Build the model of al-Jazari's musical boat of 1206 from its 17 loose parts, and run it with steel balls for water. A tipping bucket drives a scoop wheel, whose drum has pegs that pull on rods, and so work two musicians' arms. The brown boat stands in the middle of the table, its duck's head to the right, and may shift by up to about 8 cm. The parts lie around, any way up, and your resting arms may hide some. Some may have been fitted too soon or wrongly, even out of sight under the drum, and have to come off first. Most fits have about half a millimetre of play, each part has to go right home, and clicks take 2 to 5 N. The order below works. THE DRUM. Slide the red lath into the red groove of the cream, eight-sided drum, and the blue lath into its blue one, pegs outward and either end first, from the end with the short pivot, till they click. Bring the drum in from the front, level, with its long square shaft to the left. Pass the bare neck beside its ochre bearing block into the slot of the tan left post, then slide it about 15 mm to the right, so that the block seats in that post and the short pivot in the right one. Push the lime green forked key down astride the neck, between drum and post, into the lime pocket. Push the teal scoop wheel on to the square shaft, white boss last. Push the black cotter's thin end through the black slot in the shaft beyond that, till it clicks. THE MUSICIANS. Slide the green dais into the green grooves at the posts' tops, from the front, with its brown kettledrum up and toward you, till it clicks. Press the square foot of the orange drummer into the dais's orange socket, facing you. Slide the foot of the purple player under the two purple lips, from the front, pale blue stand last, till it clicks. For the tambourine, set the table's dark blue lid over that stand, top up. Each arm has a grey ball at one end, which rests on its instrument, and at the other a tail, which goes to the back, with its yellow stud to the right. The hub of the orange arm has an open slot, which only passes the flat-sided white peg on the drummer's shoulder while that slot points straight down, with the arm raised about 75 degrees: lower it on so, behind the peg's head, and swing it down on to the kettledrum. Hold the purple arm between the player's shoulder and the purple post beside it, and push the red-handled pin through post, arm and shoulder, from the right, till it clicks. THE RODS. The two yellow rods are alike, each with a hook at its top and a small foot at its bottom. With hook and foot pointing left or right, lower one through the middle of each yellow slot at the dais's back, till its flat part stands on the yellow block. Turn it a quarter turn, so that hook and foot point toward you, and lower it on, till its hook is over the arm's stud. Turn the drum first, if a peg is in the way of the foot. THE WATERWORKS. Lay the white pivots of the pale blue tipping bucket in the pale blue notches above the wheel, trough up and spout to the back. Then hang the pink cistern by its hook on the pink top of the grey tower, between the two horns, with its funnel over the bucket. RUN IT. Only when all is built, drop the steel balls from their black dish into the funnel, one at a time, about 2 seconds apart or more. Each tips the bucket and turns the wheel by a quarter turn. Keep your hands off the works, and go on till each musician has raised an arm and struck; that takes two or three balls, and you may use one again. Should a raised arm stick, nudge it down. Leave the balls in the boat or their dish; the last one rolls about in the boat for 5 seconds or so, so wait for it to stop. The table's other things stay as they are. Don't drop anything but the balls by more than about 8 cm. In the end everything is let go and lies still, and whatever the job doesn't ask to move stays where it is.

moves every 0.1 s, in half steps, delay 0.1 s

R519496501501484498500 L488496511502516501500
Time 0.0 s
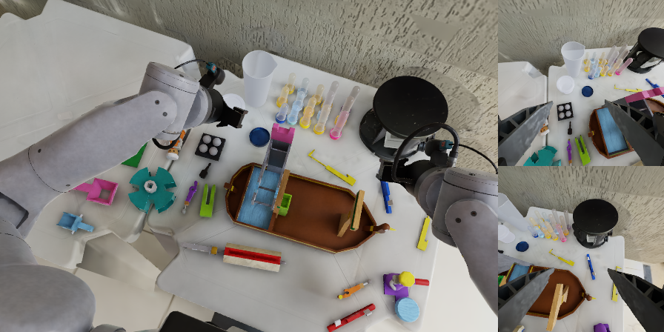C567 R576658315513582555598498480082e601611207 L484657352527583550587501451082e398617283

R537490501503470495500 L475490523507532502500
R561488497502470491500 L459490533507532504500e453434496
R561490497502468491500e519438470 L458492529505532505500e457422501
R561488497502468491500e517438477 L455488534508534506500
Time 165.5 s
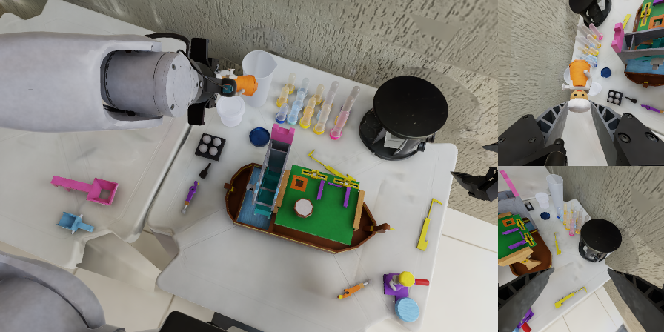C567 R604650316477579557581484556082e607581205 L481635353526577559490563423031e399553289

L556462471510532522490e563428496
L555472467508532525490e569430496
L553478466508532525490
L555486465510532522490
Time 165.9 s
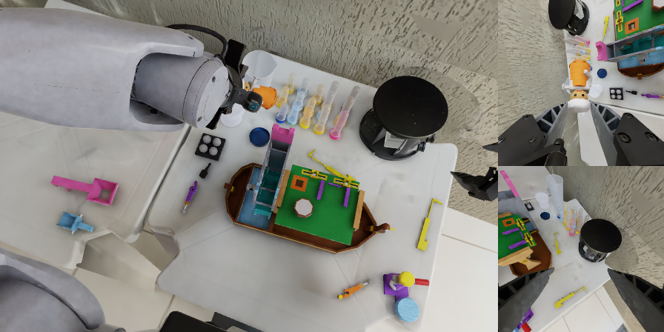C567 R604650316477579557581484556082e607581205 L493629346525579556459561432031e413539289

L554492463510532524490
L553502459508532525490
L554506461510532522490
L552514462510532522490
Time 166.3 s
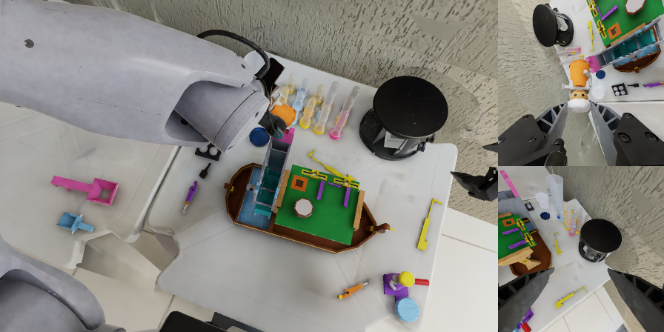C567 R604650316477579557581484556082e607581205 L503628338524579556436556448031e427532289

L549520458508532525490e584474490
L548526461510532524490e588480489
L547528467512532524490
L543534468512530524490
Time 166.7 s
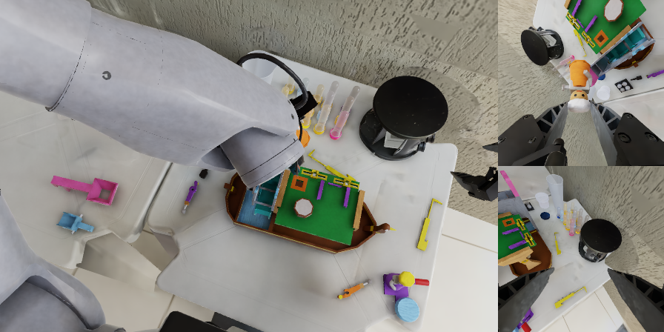C567 R604650316477579557581484556082e607581205 L513633331523579557417547469031e443528288

L541536467512530524490
L536538470512530524490
L535540474514530523490
L529544478514530523490
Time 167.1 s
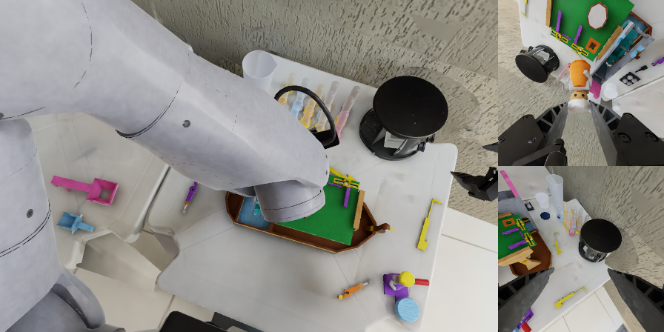C567 R604650316477579557581484556082e607581205 L521641325522577559406533492031e460528286

L524542481514526523490
L512526491510516514490
L509522494509514512490
L509524496510516514490
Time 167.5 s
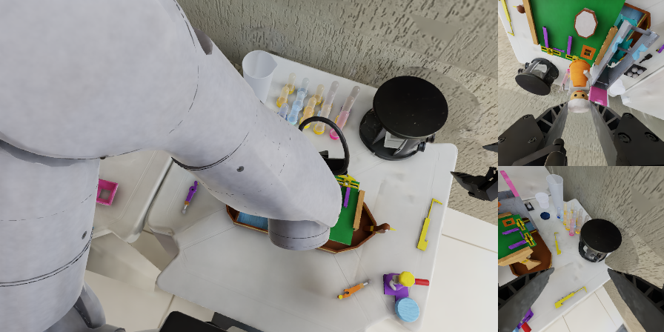C567 R604650316477579557581484556082e607581205 L525648321522575562403521510031e473531283

L509524494510516514490
L504516499506510509490
L502512501506508507490
L502510501508508508490
